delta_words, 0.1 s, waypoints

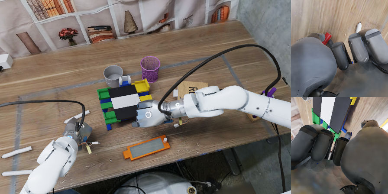R -3 765 392, -13 91 39, 99 16 -5, 30, tips -35 -149 228, -30 -185 228, -10 -145 131, 11 -149 125, 27 -153 115. L -251 847 353, -31 95 1, 5 0 100, 12, tips -24 154 231, -25 173 231, -4 146 139, 19 148 135, 33 153 123. Camera 875, 0 83 55, 100 0 0

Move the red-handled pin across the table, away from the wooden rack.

R right 1 tipaway 0 open 2t500500500i500500500l500500500 L down 13 away 1 tipaway 0 close 12i500500500
